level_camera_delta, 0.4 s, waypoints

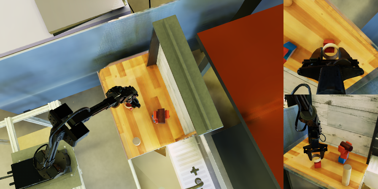R -57 1014 186, -1 100 -1, -86 -1 51, 39. Camera 1069, -1 98 21, 100 1 0

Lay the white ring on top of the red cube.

R501503494500500501490
